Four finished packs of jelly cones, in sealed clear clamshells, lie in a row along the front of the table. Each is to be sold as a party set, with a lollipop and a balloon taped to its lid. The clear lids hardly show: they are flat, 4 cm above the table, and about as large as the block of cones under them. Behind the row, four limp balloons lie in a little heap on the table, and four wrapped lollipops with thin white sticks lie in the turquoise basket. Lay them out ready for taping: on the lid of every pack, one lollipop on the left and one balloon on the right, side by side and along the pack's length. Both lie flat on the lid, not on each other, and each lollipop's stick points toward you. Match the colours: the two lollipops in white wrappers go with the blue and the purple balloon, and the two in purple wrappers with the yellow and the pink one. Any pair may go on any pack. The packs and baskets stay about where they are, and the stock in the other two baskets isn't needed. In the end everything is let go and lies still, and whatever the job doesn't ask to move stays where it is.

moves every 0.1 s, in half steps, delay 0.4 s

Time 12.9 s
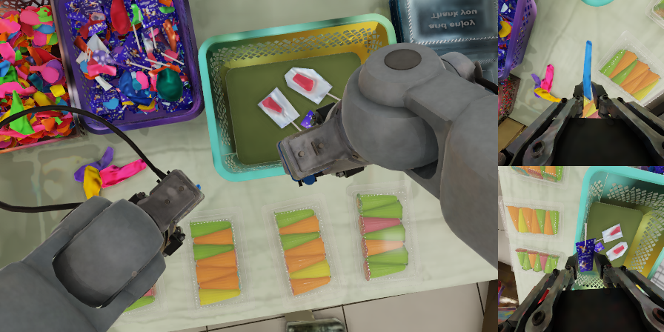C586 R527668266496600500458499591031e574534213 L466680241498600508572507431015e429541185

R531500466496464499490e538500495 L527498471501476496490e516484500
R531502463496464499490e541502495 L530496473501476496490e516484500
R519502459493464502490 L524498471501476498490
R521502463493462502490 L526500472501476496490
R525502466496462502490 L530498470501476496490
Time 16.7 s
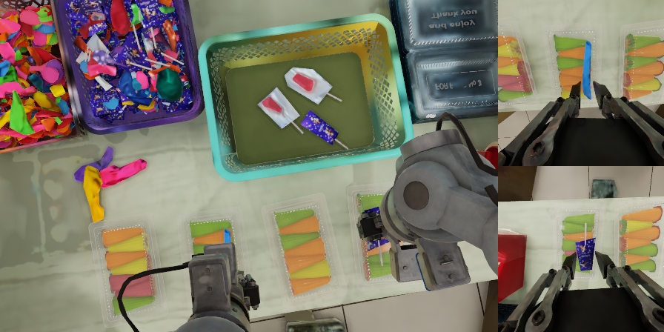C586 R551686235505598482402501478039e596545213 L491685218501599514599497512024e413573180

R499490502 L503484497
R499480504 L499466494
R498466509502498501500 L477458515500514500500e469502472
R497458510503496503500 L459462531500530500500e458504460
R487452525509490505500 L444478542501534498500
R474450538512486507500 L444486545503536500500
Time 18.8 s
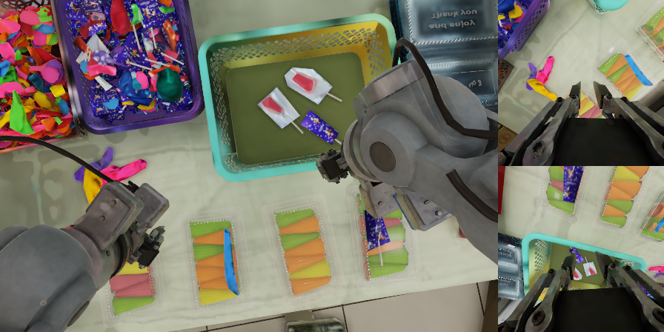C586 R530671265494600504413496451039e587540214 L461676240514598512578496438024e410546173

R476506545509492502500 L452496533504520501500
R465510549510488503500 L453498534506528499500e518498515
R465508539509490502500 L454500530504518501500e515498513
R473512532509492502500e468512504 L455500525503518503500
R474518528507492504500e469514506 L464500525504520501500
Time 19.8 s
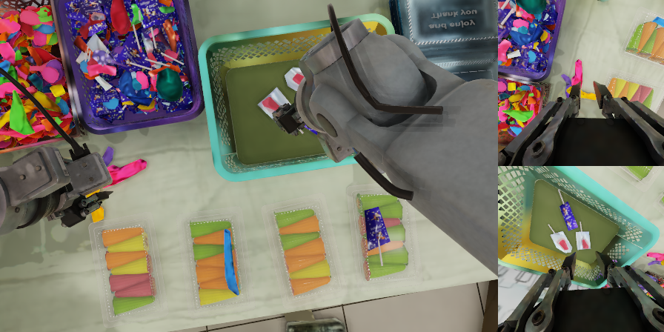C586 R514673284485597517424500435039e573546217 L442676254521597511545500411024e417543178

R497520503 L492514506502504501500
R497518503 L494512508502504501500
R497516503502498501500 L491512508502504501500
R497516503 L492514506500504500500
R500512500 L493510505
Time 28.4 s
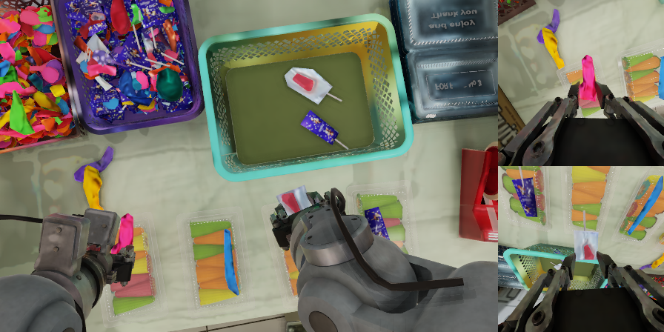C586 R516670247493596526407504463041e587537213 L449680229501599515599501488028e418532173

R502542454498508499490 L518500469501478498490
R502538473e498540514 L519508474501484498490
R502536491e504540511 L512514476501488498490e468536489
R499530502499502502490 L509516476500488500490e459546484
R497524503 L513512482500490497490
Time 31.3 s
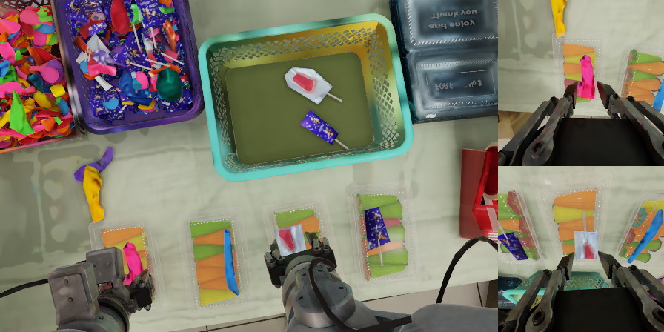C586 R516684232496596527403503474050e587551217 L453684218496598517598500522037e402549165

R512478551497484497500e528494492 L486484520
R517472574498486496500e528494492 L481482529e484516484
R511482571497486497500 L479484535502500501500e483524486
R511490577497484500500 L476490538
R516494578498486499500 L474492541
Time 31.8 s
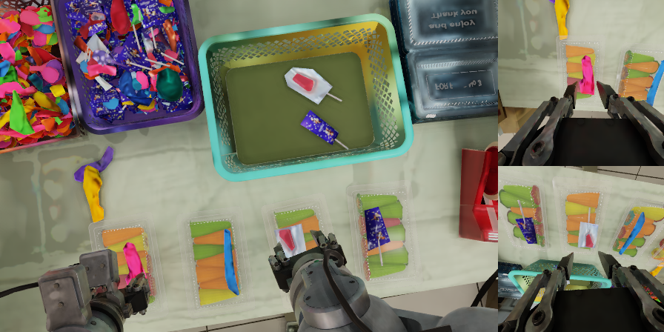C586 R518674235495597524407504463050e591544214 L452680218496599516598500521037e399549161

R520500576497486497500 L471494541500500503500
R517502574497484497500 L473494542e497518503
R517502574497486497500 L475496542503500503500e494522501
R515502572497486497500 L474498541
R515500575497484497500e465496507 L474496538502502501500
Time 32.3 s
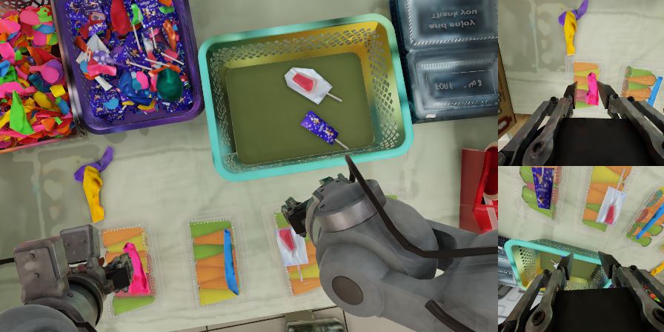C586 R521670255493598519415504447050e594544214 L446676227495598517598501521037e397552160

R512498573497484500500e445480506 L474494541
R523498579498486496500 L474496541
R527498583498486496500 L474498541
R524498580500486497500 L472498539500500503500
R526506579500486497500 L475500536
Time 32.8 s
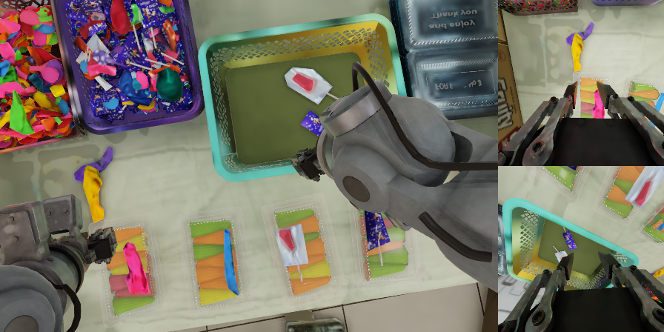C586 R522671270491599514424502435050e589546215 L440676236494598518598502520037e398554161

R520514566498486496500e447534511 L480502530
R516514555500490497500e451534509 L482502524
R514510548500492497500 L486502520
R516506531 L491502514500500503500
R507512519501498498500 L496506507
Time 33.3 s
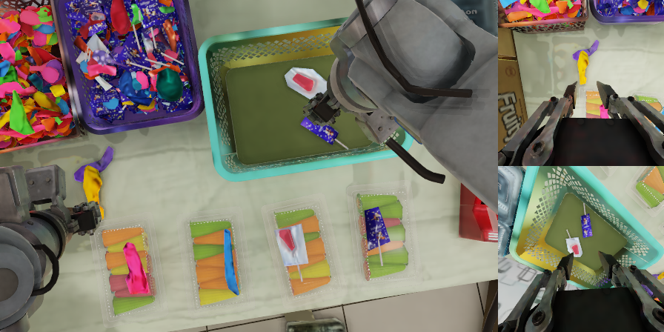C586 R526672289490599509436501423050e574547217 L434675246493598518598503519037e400555165

R504518508 L497510503
R502522504498498499500 L496512502
R502518504 L497510503
R502516507500498500500 L497510503
R503516505 L497510503
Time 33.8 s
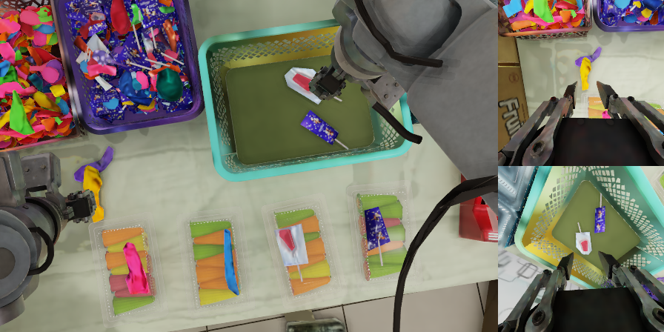C586 R527675296490599509439501421050e567554219 L433677248492598518598504519037e401556167

R503516503 L499510502e508492506
R502512501500498500500e484506500 L499506502e509488508
R502506501e487502500 L494500501
R509502502 L496498502
R506498502
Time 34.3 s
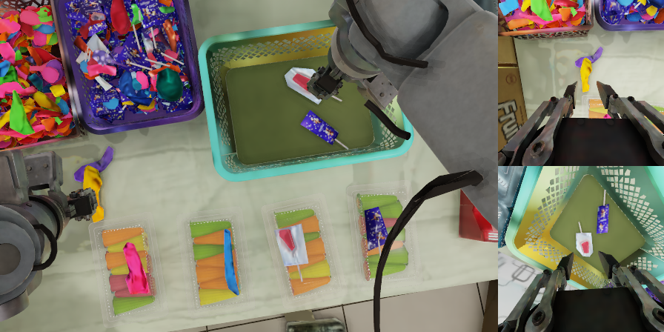C586 R527678297490599508440501420050e566558219 L433679249492598518598504519037e402557168

R506500499
R506500499
R506500499
hold
hold
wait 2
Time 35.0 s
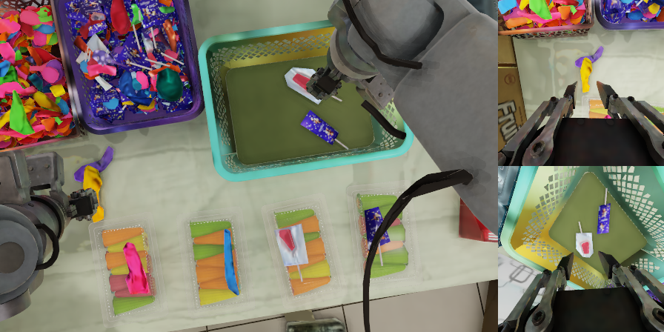C586 R527680297490599508441501419050e564559219 L432679249492598518598505519037e403555169

R497526503498500499514 L498526506501504498511
R496546505498500499514 L497546510503504500511
R494552501498500499509 L496550502499502502507
R496542502 L499540502
R495532503 L496532505500502500500
R496528502 L495528503
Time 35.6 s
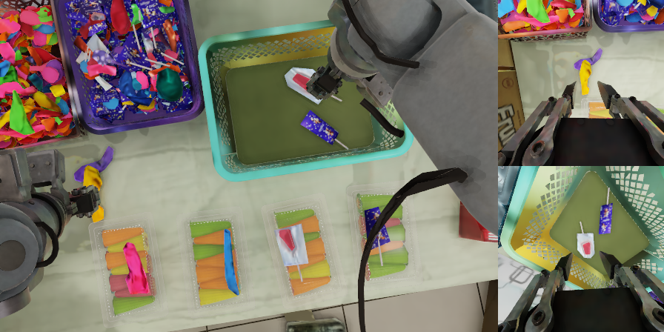C586 R527682297490599508441501419057e563561219 L432682250493598520598504518043e403557169

R496522502 L497524500
R496518502 L497520500500502500500e513498513
R496518502 L497518500e514494514
R494518501 L494514501
R496518499 L497514503
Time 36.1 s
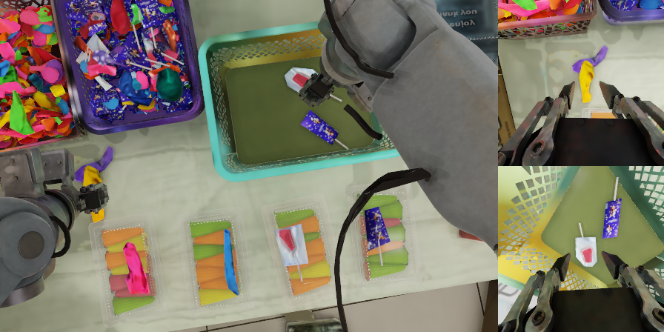C586 R527691298491599507441501419062e561570220 L432690252493598520598504517047e405561172

R496514499 L500516500
R497508500 L498510499
R497504500 L498504499
hold
hold
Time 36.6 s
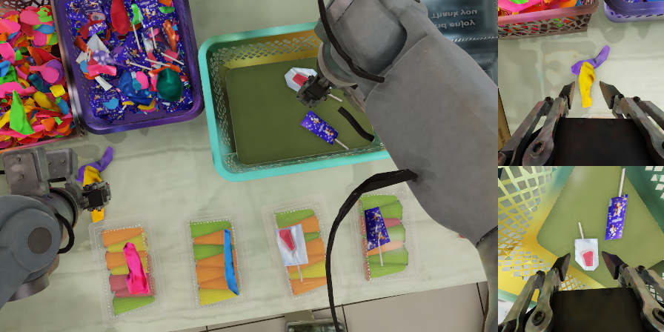C586 R526695298491599508441501420062e560574219 L431694252493598520599504516047e407562175

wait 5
R500500500500500500460 L500500500500500500460
R500500500500500500460 L500500500500500500460
R500500500500500500460 L500500500500500500465
R500500500500500500460 L500500500500500500473
R500500500500500500460 L500500500500500500473
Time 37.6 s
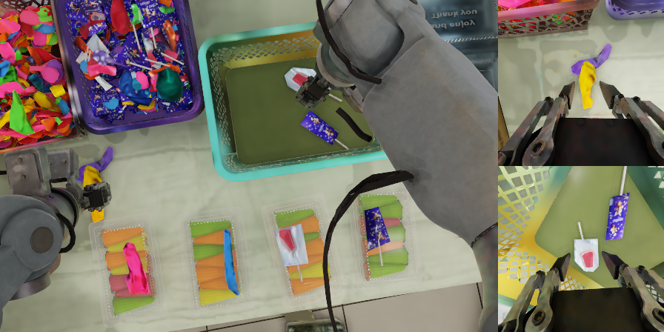C586 R526696298491599507441501419057e559575219 L431695252493598520599504516041e408562175

R500500500500500500460 L500500500500500500473
hold
hold
hold
hold
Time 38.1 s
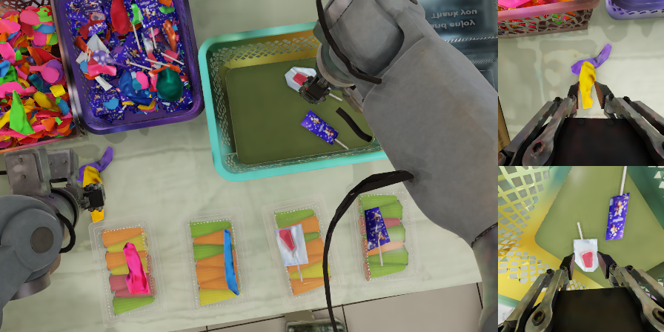C586 R526696298491599507441501419043e559575219 L431695252493598520599504516028e408562175

R501486498 L499498510
R503472497 L500496518
R506450499 L499492523
R504440495 L500488518
R497424485501506498490 L502472507
R490414471503508497490 L504456498e498464493
R488444477 L503452497e493462486
R492480488 L499462494501500498490
R499502494 L501472493
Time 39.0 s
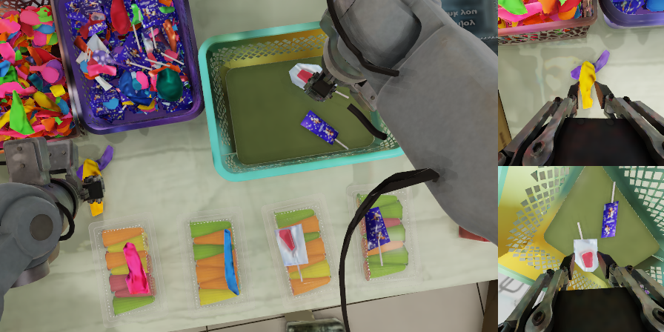C586 R527686297492599508440501420043e562565220 L431693255493598519599504516028e409562176

L501474496503500497490
L501478498
L500482500
L503482500500500497490e503480497
L501482498e501478496
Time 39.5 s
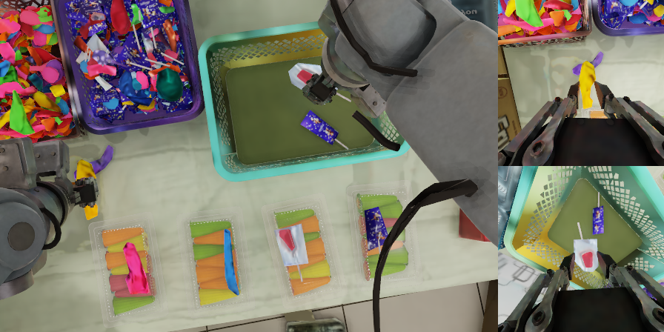C586 R526677294493599509438503421043e564554219 L432685254494598520599503516028e407556173

L497482497501500498490
L500490497
Re491494498 L498496499
Re491494498
R503498503
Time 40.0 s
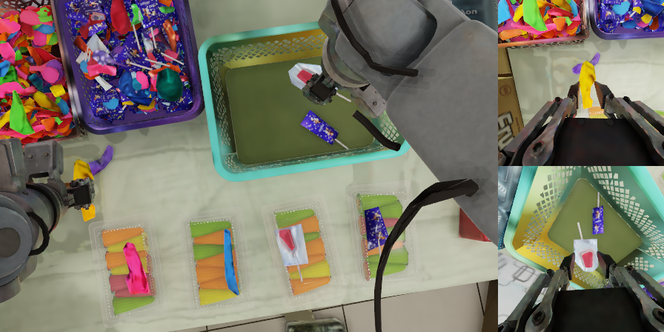C586 R526677294493599509438503421043e564554219 L433680253496598521599501515028e406552172

R502496501
hold
hold
hold
hold
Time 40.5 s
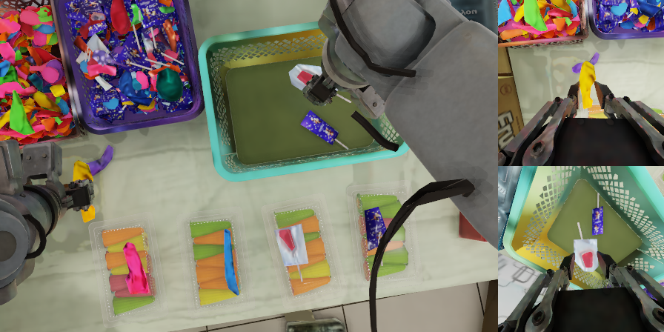C586 R526678294493599509438503421043e563554218 L433680253497598521599500515028e406552171

hold
hold
L518474491500498497490
L537448484499498494490
L560454487501502493490
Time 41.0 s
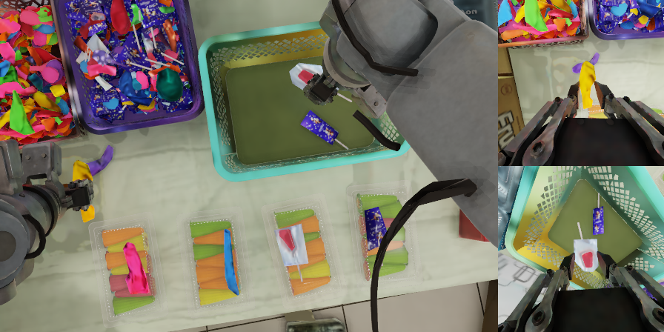C586 R526677294493599509438503421043e563554218 L433679253497598521599500515028e406551171

L571476489501502493490
L577490486498502493490
L550492493
L548494496500500497490e499516504
L560498493499498494490e499524507
L583500488499502492490
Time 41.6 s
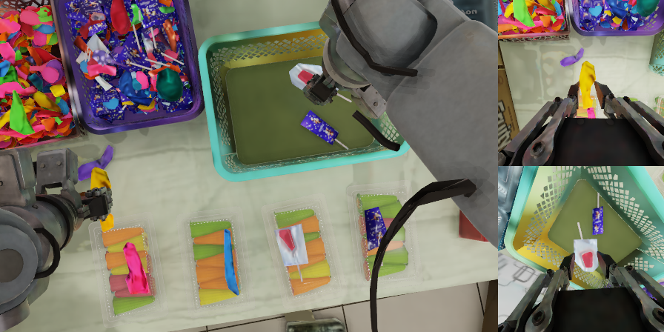C586 R526677294493599509438503421043e563554218 L444672249502598520598495517028e406548169

L550500493
L550500493498502496490e501524508
L560502490497500495490e499536510
L580502488499500492490
L553502492
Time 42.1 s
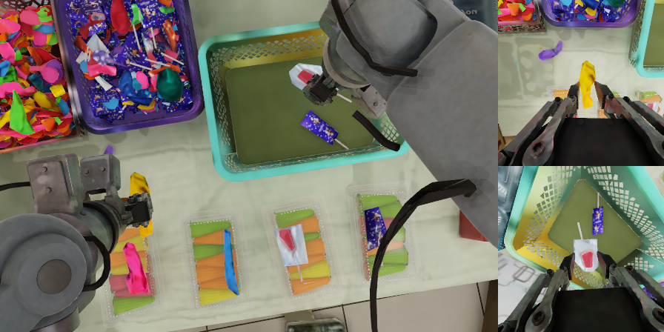C586 R526677294493599509438503421043e563554218 L459671248506598520598491516028e407550172

L550502490498502496490
L563502490497500495490e504544514
L579500490498500493490e503556515
L553502492499500494490
L552500491499502494490
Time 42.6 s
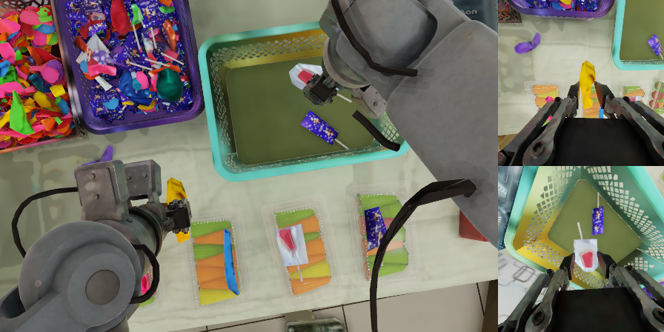C586 R526677294493599509438503421043e563554218 L472671246510598519598487516028e409555175

L563500490499500494490e510544513
L578500487498502493490e514560517
L555502491498502493490
L552500494499500494490
L560500493499498494490e518552513
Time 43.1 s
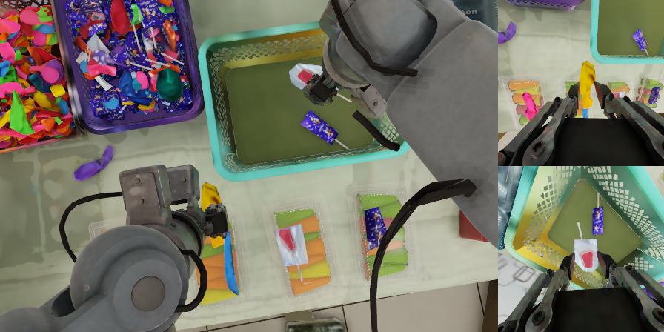C586 R526677294493599509438503421043e563554218 L486671244514597518597483517028e411562178

L578500487498502493490e523570516
L555502491498500493490
L552500494
L559500495498500496490e527554512
L578500487498502493490e532572511
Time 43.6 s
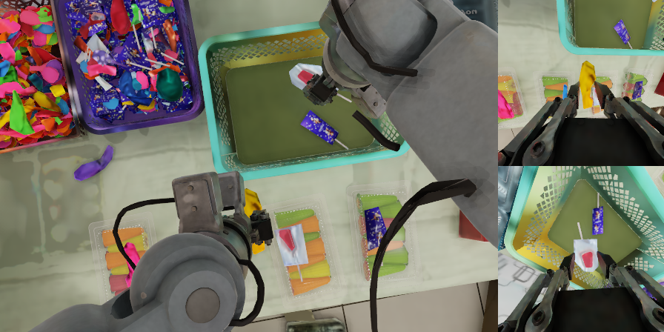C586 R526677294493599509438503421043e563554218 L502671242518597517596479516028e415573182

L550502493498500493490
L550500493499500494490
L559500495499498494490e533550507
L576502487498502493490e545564509
L552502491498500493490
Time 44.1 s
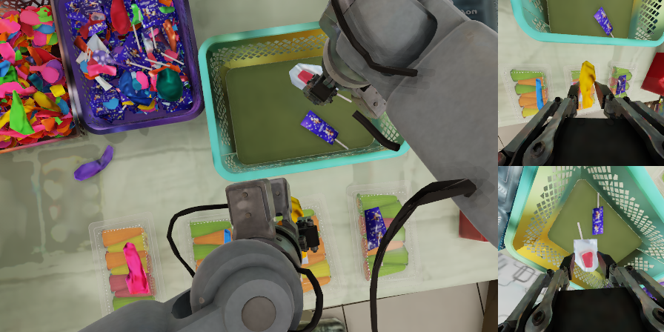C586 R526677294493599509438503421043e563554218 L517671239523596515595475516028e421586185

L548500496499498494490
L559502495499498494490
L576502487498502493490e550546508
L546502494e536544501
L546508494497500495490
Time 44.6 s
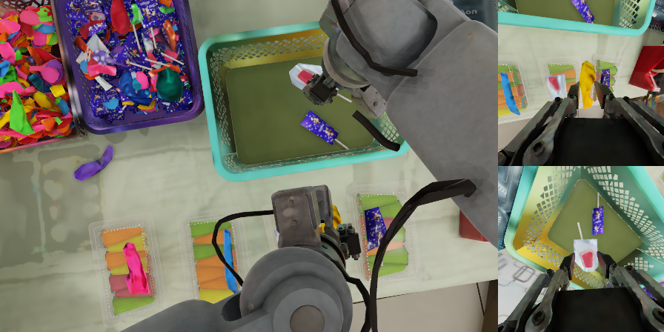C586 R526677294493599509438503421043e563554218 L531671237527595515594471516028e429595187

L559514497499500494490
L572516492499500494490
L544514495e537532499
L528522500498500496490e526534493
L528528500
